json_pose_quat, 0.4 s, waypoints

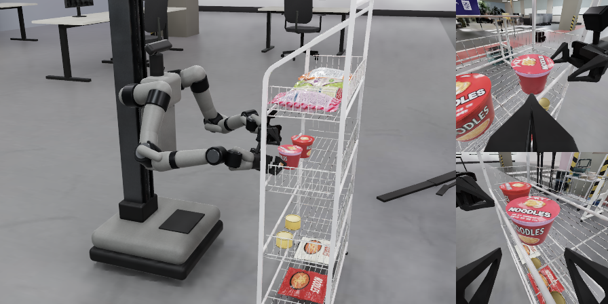R 612 -200 -222, 46 85 -26, 88 -48 0, 89. L 585 -53 -200, 65 -74 -17, -75 -66 0, 0. Base. Camera 1020 -1833 427, -32 88 -34, 94 34 0
{"right": {"position": [0.612, -0.200, -0.222], "rotation": [0.310, -0.683, -0.404, -0.524], "gripper": 0.089}, "left": {"position": [0.585, -0.053, -0.200], "rotation": [0.266, 0.697, -0.313, 0.588], "gripper": 0.000}, "base": [0.000, 0.000, 0.000]}

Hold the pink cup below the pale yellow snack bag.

{"right": {"position": [0.645, -0.133, -0.228], "rotation": [0.315, -0.681, -0.405, -0.522]}, "left": {"position": [0.585, -0.053, -0.199]}, "base": [0.000, 0.000, -0.001]}
